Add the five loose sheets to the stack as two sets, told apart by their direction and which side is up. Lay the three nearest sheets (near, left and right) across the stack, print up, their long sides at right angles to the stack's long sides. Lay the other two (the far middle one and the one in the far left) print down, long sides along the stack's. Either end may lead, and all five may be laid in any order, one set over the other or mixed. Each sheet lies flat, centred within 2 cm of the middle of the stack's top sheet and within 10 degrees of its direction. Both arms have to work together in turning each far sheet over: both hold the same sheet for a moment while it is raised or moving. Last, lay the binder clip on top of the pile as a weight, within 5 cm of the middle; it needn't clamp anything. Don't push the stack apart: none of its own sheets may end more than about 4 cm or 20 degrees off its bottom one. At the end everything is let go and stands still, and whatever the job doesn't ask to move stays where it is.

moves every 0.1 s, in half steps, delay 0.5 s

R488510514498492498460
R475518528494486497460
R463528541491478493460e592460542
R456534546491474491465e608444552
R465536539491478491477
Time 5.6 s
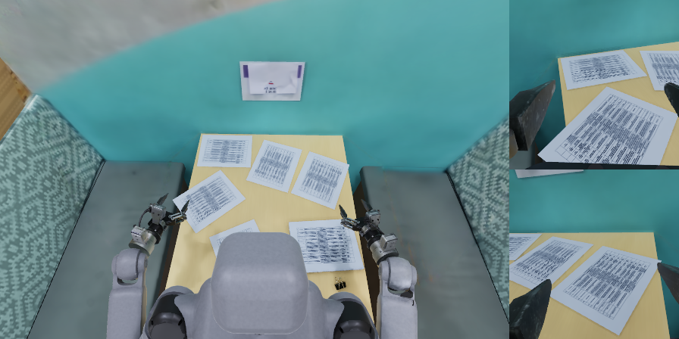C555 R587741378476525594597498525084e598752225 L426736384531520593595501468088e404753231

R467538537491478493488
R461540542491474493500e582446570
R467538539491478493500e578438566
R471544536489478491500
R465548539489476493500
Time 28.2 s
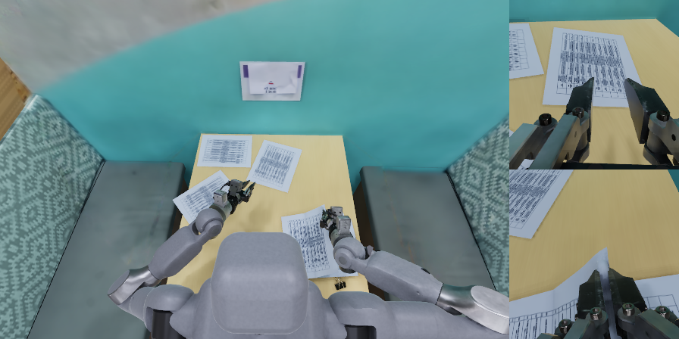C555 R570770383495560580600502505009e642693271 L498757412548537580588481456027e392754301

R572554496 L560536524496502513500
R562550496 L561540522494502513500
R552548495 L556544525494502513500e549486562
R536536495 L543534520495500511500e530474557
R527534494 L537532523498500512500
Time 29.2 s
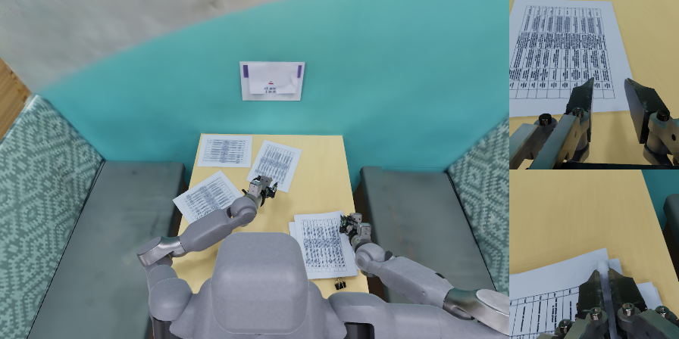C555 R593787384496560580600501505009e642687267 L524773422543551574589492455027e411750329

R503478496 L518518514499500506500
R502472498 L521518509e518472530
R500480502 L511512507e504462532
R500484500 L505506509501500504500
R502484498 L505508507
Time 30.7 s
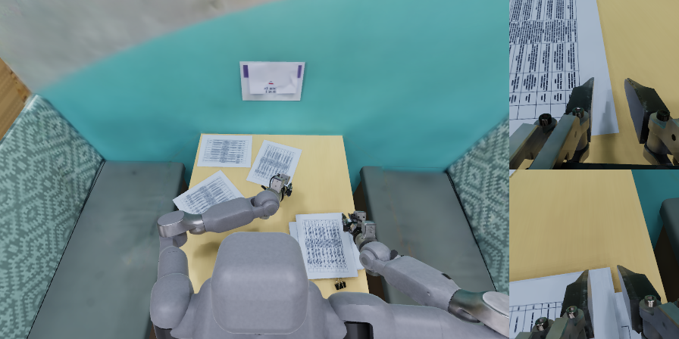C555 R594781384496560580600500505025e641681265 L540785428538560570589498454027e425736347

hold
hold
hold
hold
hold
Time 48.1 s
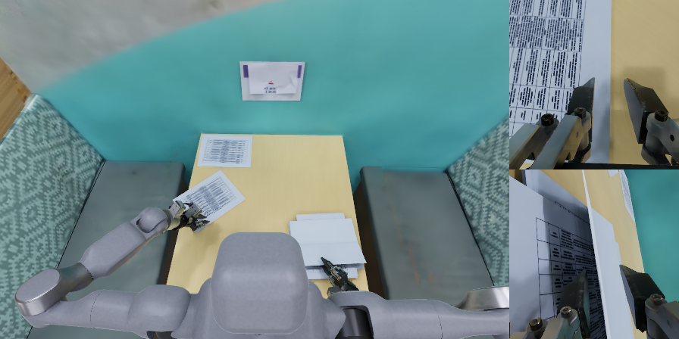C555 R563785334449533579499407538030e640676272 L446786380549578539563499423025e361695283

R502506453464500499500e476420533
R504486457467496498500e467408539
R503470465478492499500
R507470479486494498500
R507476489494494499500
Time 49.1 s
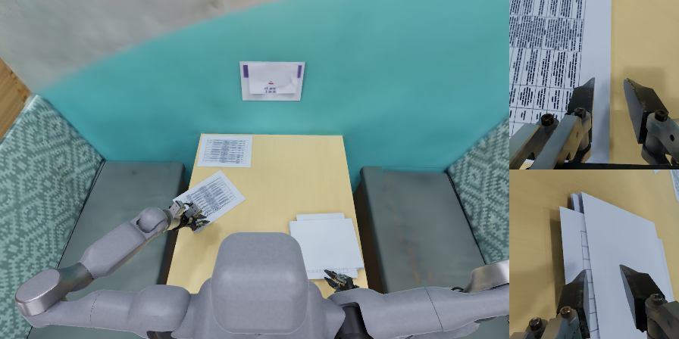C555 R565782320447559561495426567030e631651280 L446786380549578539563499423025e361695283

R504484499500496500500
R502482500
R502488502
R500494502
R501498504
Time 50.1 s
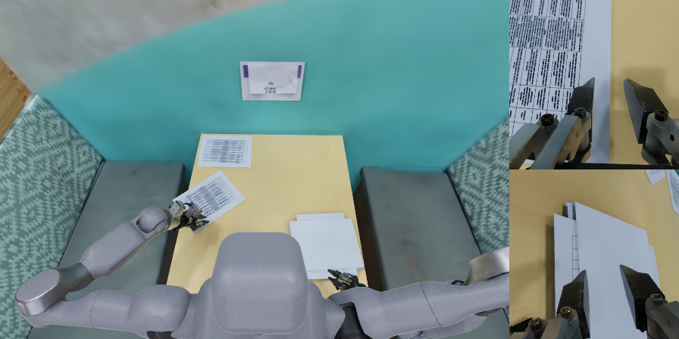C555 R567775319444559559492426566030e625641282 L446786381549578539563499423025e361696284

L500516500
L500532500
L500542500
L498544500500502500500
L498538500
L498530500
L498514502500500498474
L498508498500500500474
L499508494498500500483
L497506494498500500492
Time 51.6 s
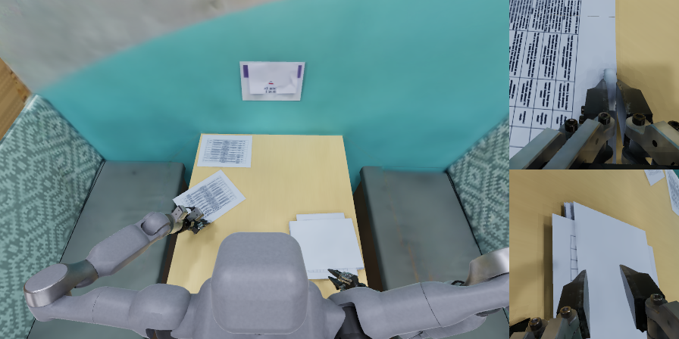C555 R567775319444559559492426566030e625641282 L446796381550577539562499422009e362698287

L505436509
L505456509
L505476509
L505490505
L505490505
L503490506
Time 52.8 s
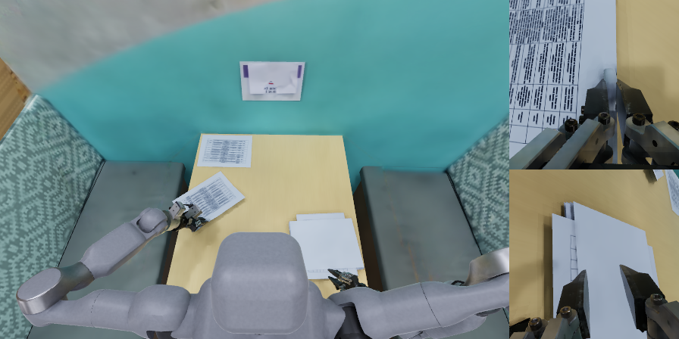C555 R567775319444559559492426566030e625641282 L446788380550578538562498422009e361696284

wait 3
R493498511495504505516 L517496504500498500492
R487498524489508512516 L535492505500496498492
R479492539486510518512 L561488504499496496492
R474492550483514522500 L571486505497494496492
R480492535490508515500 L551490501
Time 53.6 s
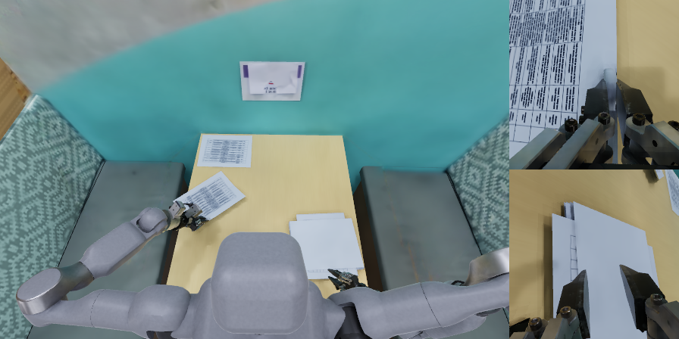C555 R567775320444559559493426567032e625641282 L446787381550578539563499422009e361696286

R479492535490508517500 L547492502499492496492
R478496545481516523500 L553496507495482493492
R471494556479516527500 L572496498492482489492
R469494555479514527500 L565498501494480489492
R471496554481514525500 L563500500494478489492
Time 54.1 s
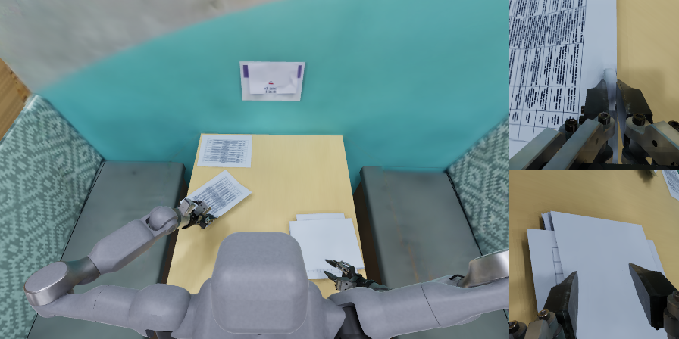C555 R563774328442557558509434575045e626642282 L458784382550577540566496425009e362699291

R469496555481516527500 L566500499492478489492
R469496553479516527500 L566500499492480489492
R469498553479514527500 L565498501494478487492
R469498553479514527500 L565500501494478487492
R471500554479516527500e532562480 L567502501494478489492
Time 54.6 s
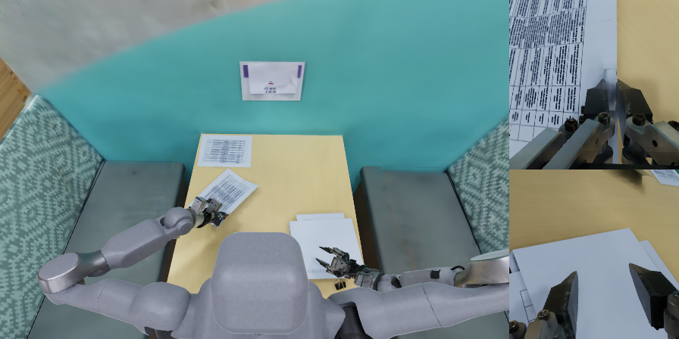C555 R557773341438555557535455582045e628646282 L471783386547574548580487441009e365704300

R471502554481516525500e535572473 L565502501494478489492
R472496558481518527500 L564500499492478487492
R471498556479518527500 L563500502492478487492
R471500556479518527500 L565500503494478489492
R471500556482518529500 L563504504492478489492
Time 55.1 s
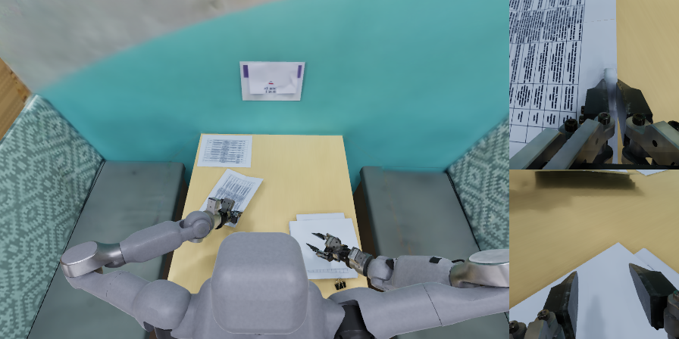C555 R550773354435551556556483581045e633656282 L487782388544572554589476461009e372713312

R471500556482518529500 L563504504492478489492
R474502558480520529500 L553502507494480489492
R472496562480520531500 L551502503495482491492e556554523
R470490565482520531500 L537504503495486493492e544544514
R470494563482520531500 L530504500497490492492
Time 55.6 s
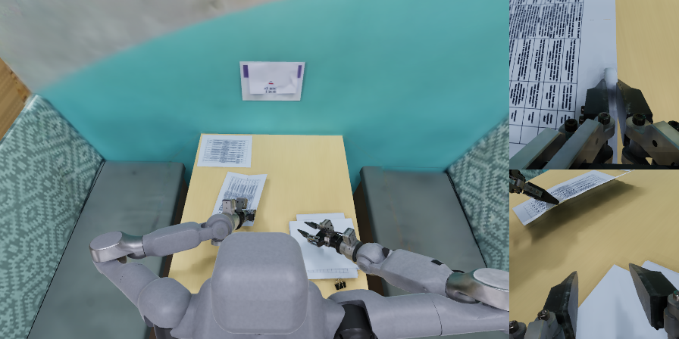C555 R543773369433546558570513570045e639681274 L503781390539571559592464482009e383724324

R470502559480520529500 L510504503498494498492
R469506557479518527500 L506504497
R467506555479518527500
R469508555480518529500
R469510553480516529500
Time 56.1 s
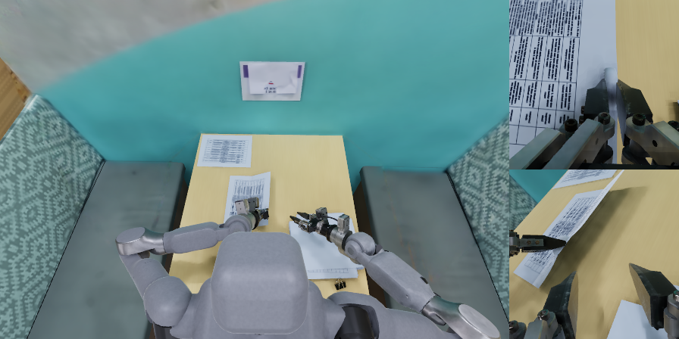C555 R536774383433541562574543552045e636720264 L513781392536570562590457497009e395733331

R469512555479518527500
R469512553479518525500
R470510544481514523500e465540537
R478508531488508516500e482518531
R483508526490508513500
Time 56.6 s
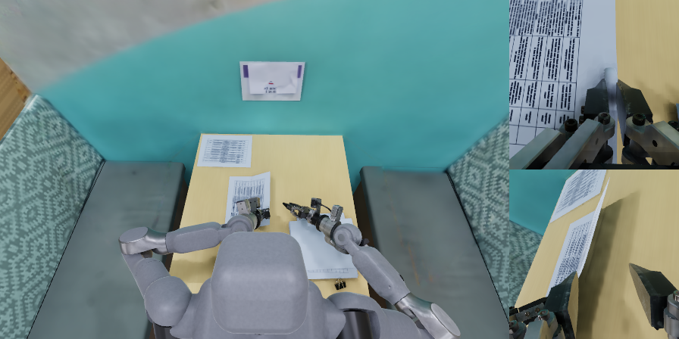C555 R529776397434536566566569529045e625742269 L514781392535570562590457498009e396734331

R485510522490508513500
R485508520491506511500
R488508516493506507500
R490506513493504507500e494502515
R491504505497502504500e504496512 Le499490506
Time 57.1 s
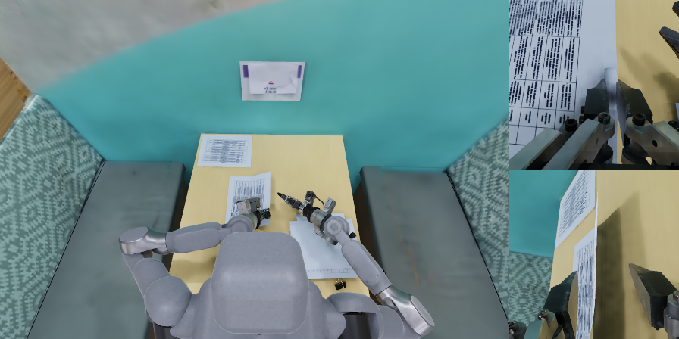C555 R524778408436534569555583510045e617752276 L514781392535570562590457498009e396734331

R495506507496502503500 Le499490506
R493508507495502505500
R491506511495504507500
R491506507497502504500
R492504503
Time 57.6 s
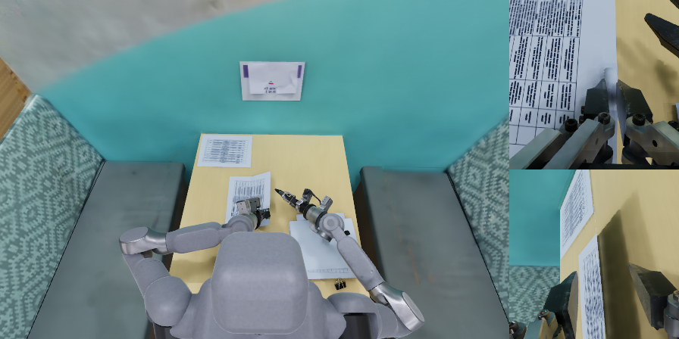C555 R522779412437533570548588501045e613756280 L514781391535571562590457498009e396734332

R496504499
R496502497
R496502497
R496504497
R495504495
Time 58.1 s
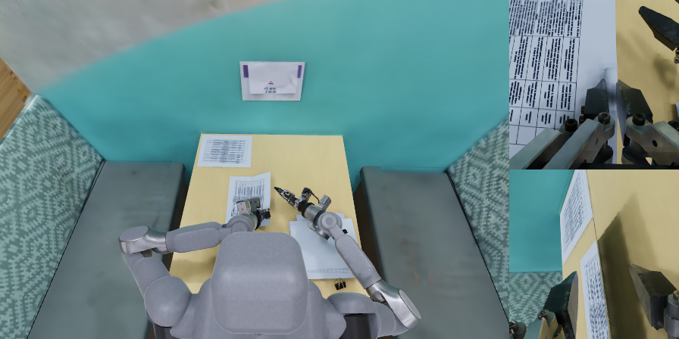C555 R521780415438533571545589498045e612757281 L514781392535570562590457498009e396734332

R497502496
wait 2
R485508512
R473516524
R464518535
R465518539
R471514536
R476512530
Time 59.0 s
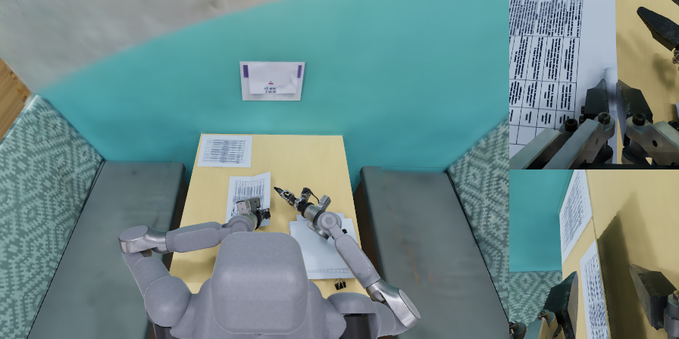C555 R519781415437533570545589498045e609758284 L514781392535570562590457498009e396733332

R488506518500500500460
R497502506500500500460
R503498504500502500464
R500498502500502500484
R500498502500500500492
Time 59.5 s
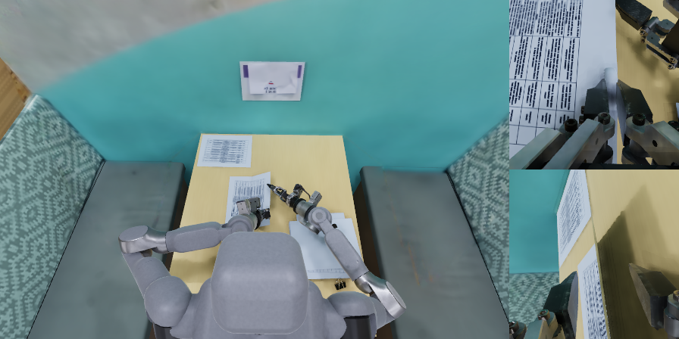C555 R512785423437533570545589498045e604761289 L514781392535570562590457498009e396733332

R502500502500500500492
R502500502500500500492
R502480502 L502480500
R502460502 L502462500
R503428504 L504430499
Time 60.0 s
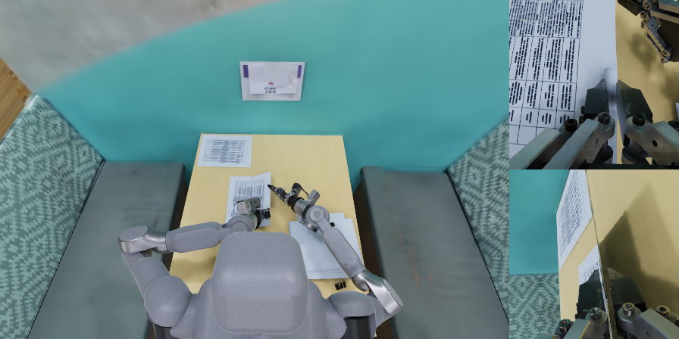C555 R511785423437534570545589498009e603761291 L514781392535570562590457498009e396733333

R503410504 L504414499
R503400506 L504404501
R503400506 L504406501
R503416504 L504422501
R504430503 L504436501
R504464501 L504466499e500470514
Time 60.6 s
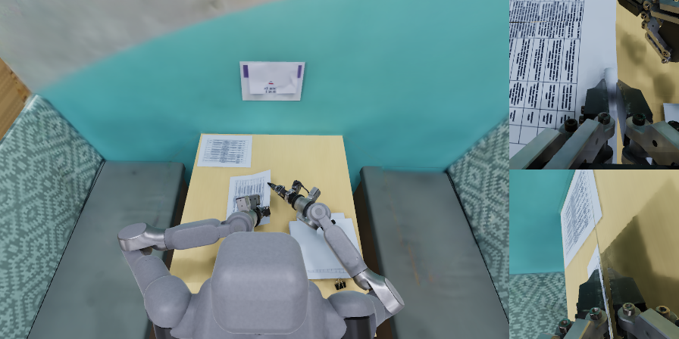C555 R511775423437535570545589497009e604760293 L513770391535571561590457499009e397730335

R503484504 L504484501e497478508
L500498500
hold
hold
hold
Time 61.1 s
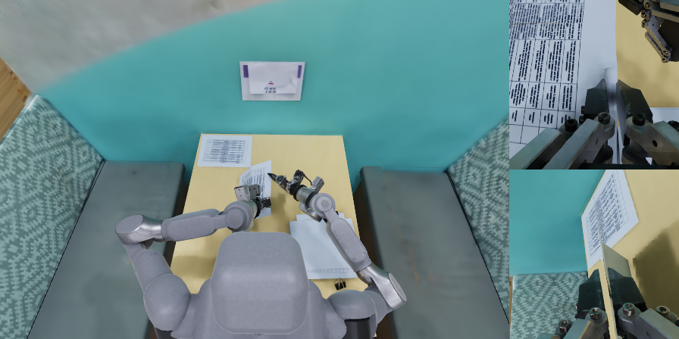C555 R511758423437533570545589498009e605758296 L514754392535570562590457498009e398724339

hold
L502500498500500500518
L502500498500500500518
L500500498500500500515
L500500500500500500505
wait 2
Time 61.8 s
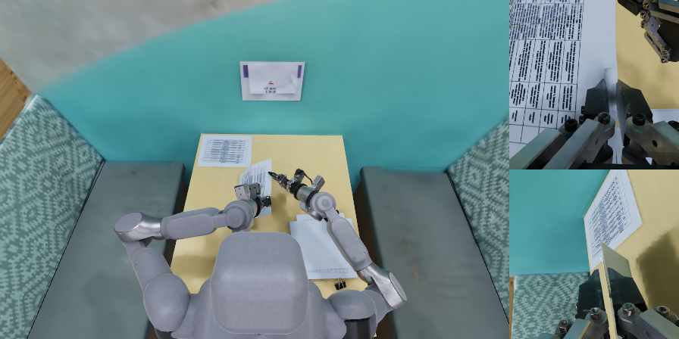C555 R511758423437534570545589498009e605758297 L514754392535570562590457498010e398721340

hold
L499490478
L498478456
R520496483500498502492 L487466449504508503500
R540494466 L474464457507512507500e463440493
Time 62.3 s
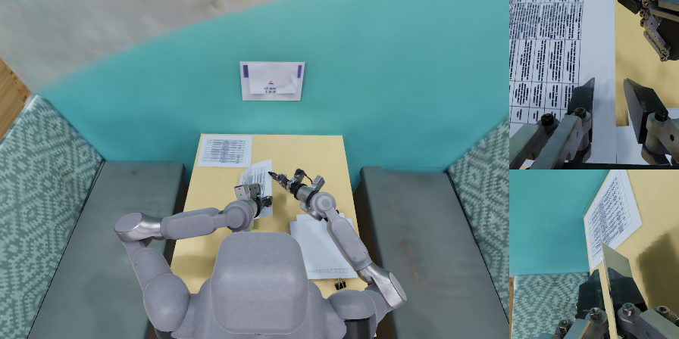C555 R511758423437534570545589498009e605758296 L514754391535570562590457498025e397721340

R559496456500496500492 L463482493512512513500e456434488
R558496452498492502492e566452451 L467496525516516516500
R565494455498492502492e570442450 L465510537513514518500
R567498455500494500492 L463508541512512517500
R564498453500494500492 L463508543514512516500e473472479
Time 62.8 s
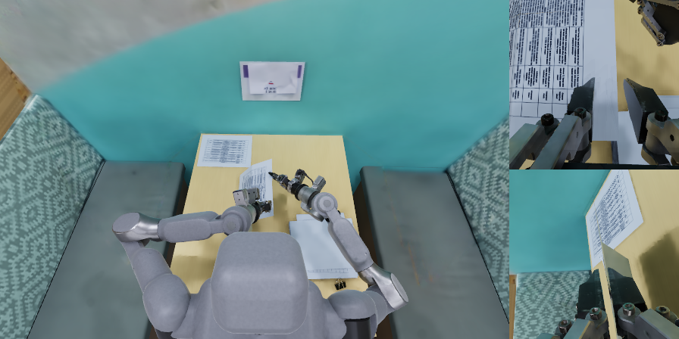C555 R515756421436533570544590499009e609755293 L511749383535571561591459495025e395718339

R562500453498492500492e560426450 L463510541514512516500e475474481
R543500472e547436472 L477508525508506511500
R542504470498498498492 L477508525508506511500
R544502456498494502492 L472508534512510517500
R560498450e548400453 L463510541513510518500
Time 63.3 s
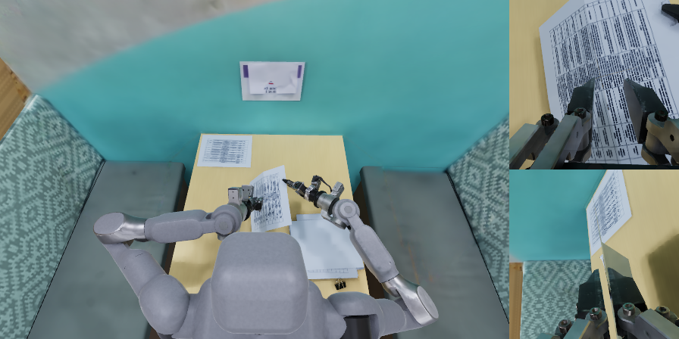C555 R529754409430531565542591502009e623744282 L503750390534567566594475477025e387709335

R542502468e539416473 L477508525508506511500
R537506463498498498492 L475508528508506511500
R540500450498496502492 L472508534510510515500
R555502446498496498492 L461510542513508518500
R533506463e521360507 L475508526508504511500
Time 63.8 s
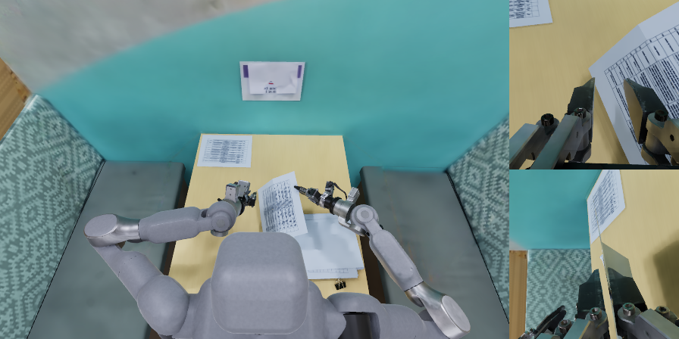C555 R542752399427529562540591504009e634724271 L496752399531564570594491467025e382705331

R531514458496498497492e501278566 L475510526506506511500
R539510442 L469510537510510517500
R551528429493498493492 L458514544513510518500
R534520455494500497492 L473512526506506511500e494472497
R535514463496502499492 L470514528504504514500e496466501
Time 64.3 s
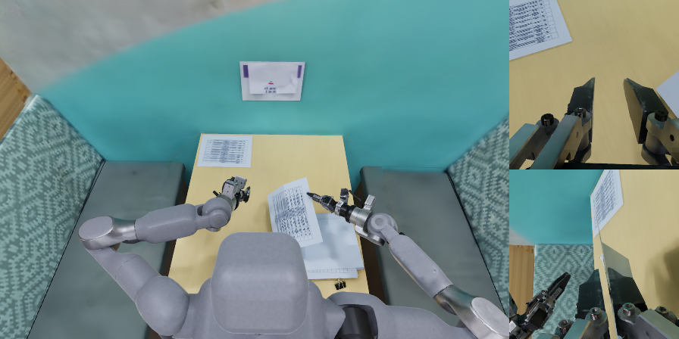C555 R551749391425528560539592505009e640697268 L490754405529562573592504461025e380703329

R544506454498504502492 L465510541509508519500
R555516444498506500492 L456518548509510521500
R536512465 L470512530506506511500
R538526479498504498492 L464516531502504514500
R548534483500506500492 L457520542503510520500e500464502
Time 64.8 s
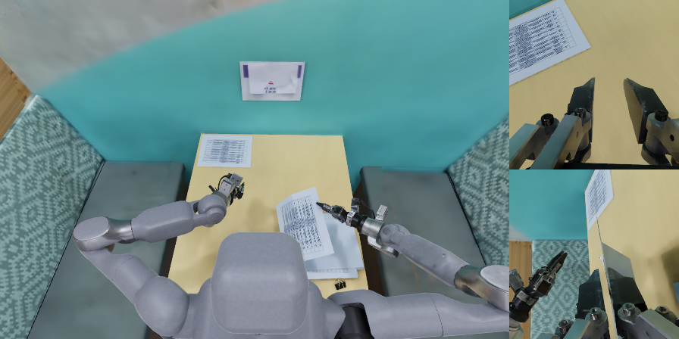C555 R560750378425527560537593505009e637663276 L483756414527559576586521453025e378700327

R562548482498510500492 L445522556503510522500e501456504
R539536487498506500492 L461512538504504514500
R529534492 L462516533500504512500
R532538498 L459524540494510515500
R540548499 L443524554494510517500e510460511
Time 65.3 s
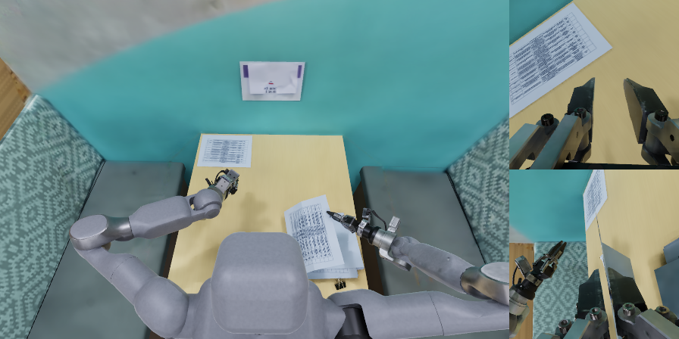C555 R570753372427527562537593504009e635658276 L476760422525559577578534448025e377696327

R538550501 L441524554492508515500e514456514
R537552503 L438526551488508516500
R531544502 L447522543489506512500
R533548502 L445522544487506510500
R534558501 L445528544483510508500e526468525
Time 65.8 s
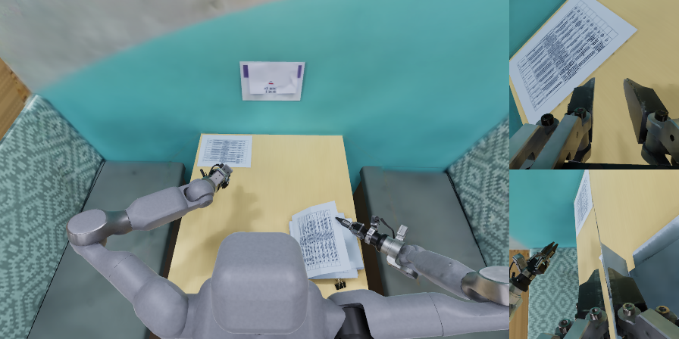C555 R579763370428527564537593502009e638665275 L466766432524564574568543441025e378689328

R527544502 L455514538491506505500e523468521
R523532505 L450514537489504508500
R523532503 L454526534481510507500
R516522502500502500522 L446524546482508504500
R506506503500504500522 L441522544484506504500
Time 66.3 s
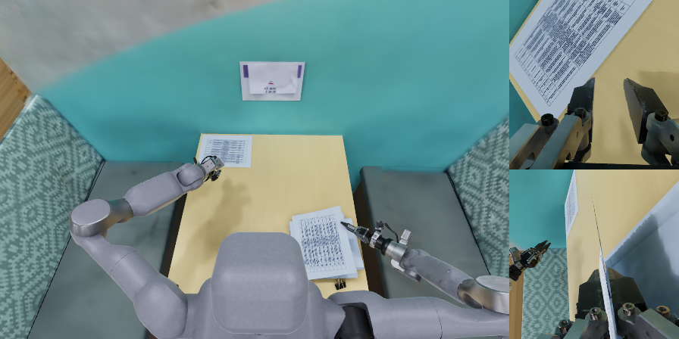C555 R587776370428528563538593502009e641678273 L455773441524575562558540429025e383682332

R516502502500502488518 L449526537486508504500
R528508498500500474506 L452524535489508506500
R542510498499500466500 L454524530489506506500
R544512496499498464500 L459522528490506503500
R542494494500498468500 L463520525492506503500
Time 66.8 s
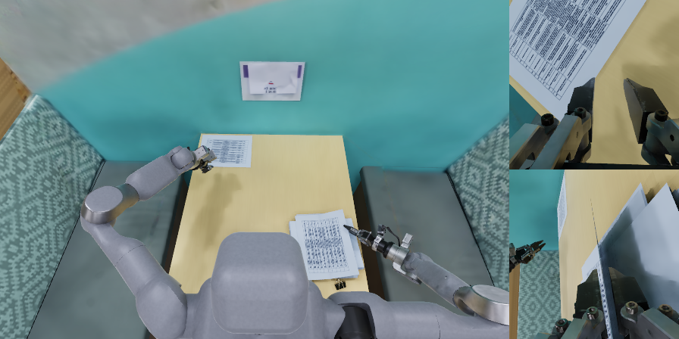C555 R591782371429527565537593502023e641685271 L445778450526583549550532419025e391679340

R533476493500500474500 L467518523494504503500
R522476495500500482500 L476512517496502503500
R509478495499498492500 L481510511498502502500
R506478497 L487508506
R504478499 L490508503498502502500
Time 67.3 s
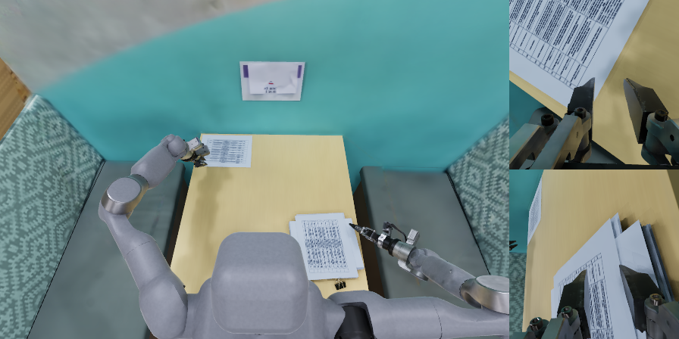C555 R601783372439545565561579503029e640674275 L436783456527588538542525413025e399682347

R502482498 L492508503
R502484498 L494506503
R502484498 L492508501498502502500
R502484498 L494506501
R502484498 L494506503
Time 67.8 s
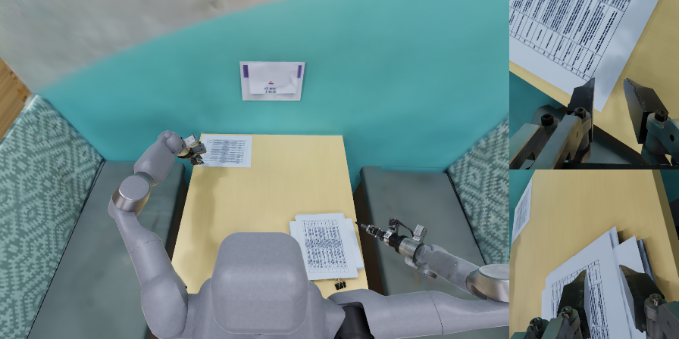C555 R604777371442549565567574503029e637662278 L433785459527589536540524411025e403685350

R502492498 L494506501
L498506498
L500504498
L500504498
L499504496
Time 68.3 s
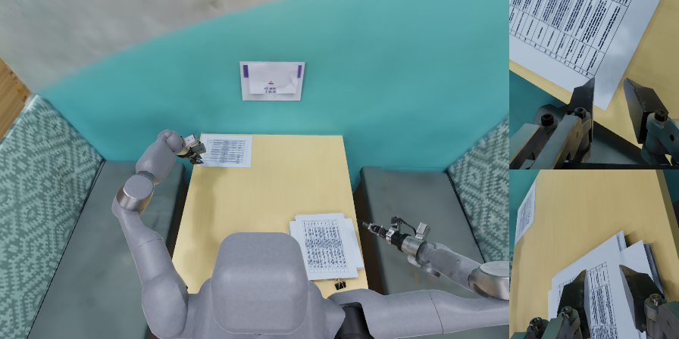C555 R605773371442549565567574503029e635659278 L432785460526590536538524411025e405686351

L499504496
L500502498
hold
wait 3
L500518500
L500534500
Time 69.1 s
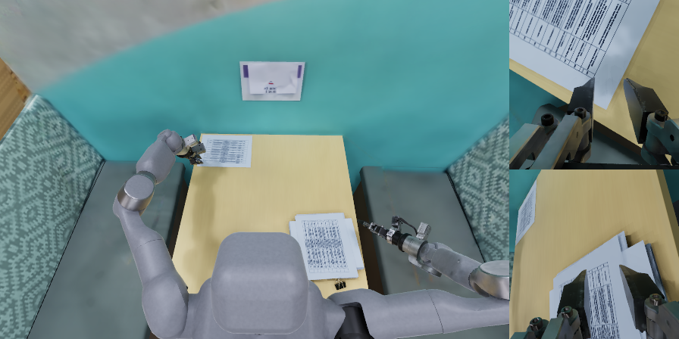C555 R605773371442549565567574503029e635658278 L431786460526590535538524411025e406687352

L500546500
L500544502
L500536502
L503528504
L503514504500502500474
L504514497498502500474
L501510494498500500483
L499508496498500500489
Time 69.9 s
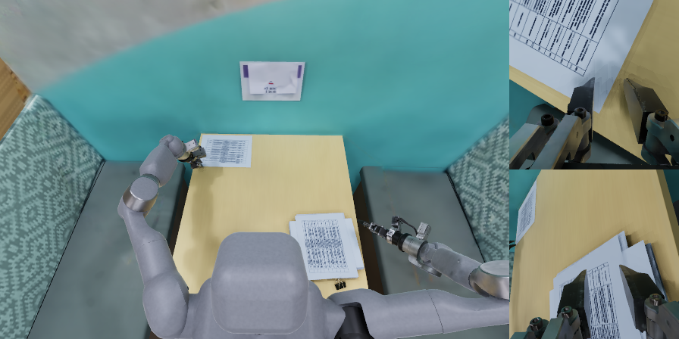C555 R605773371442549565567574503029e635658278 L431795460526590535538524411025e407691353

L499508496498500500489
L499508496500500500489
L499488496
L501468494
L502450498
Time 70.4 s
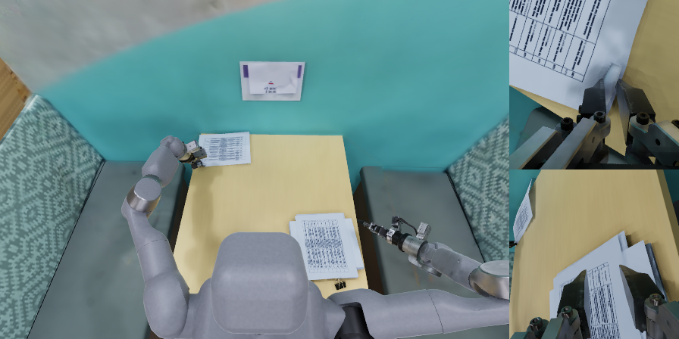C555 R605773371442549565567574503029e635658278 L431796461527590535537524410012e408693353

L503440504
L501460504
L500482502e494500497
L500496500e496508499
L504496501
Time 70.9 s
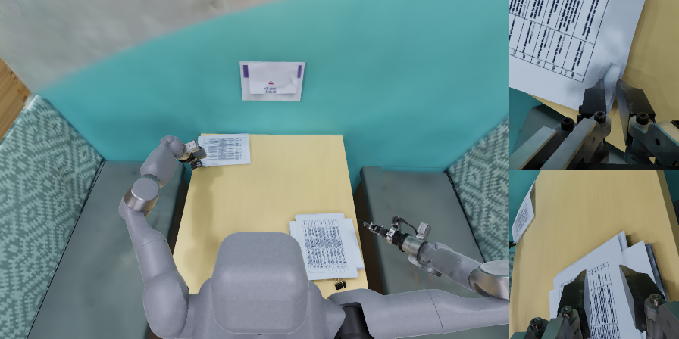C555 R605773371442549565567574503029e635658278 L431792460527590535537524410011e407691353

L502496502
L500496502
L500496502
L500496502
L500496502
